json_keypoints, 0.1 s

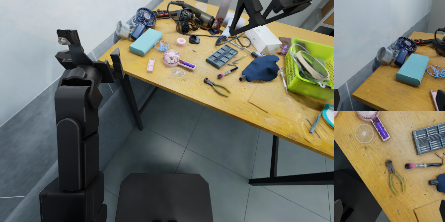R 551 -170 241, 34 21 -92, 50 -86 0, 99. L 550 212 154, 100 0 -4, 0 -100 0, 99. Base. Camera 217 29 409, 49 -3 -87, 1 -100 4
{"right": {"points": [510.2, -194.6, 351.0, 521.4, -118.5, 241.3, 581.4, -221.4, 240.8]}, "left": {"points": [430.6, 211.7, 158.7, 550.6, 152.3, 153.5, 550.4, 271.6, 153.6]}, "base": [0.0, 0.0, 0.000]}

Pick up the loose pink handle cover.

{"right": {"points": [510.4, -192.9, 351.9, 531.2, -129.0, 244.9, 572.6, -196.9, 242.0]}, "left": {"points": [430.6, 209.3, 157.1, 550.4, 170.1, 148.0, 550.2, 249.1, 148.4]}}
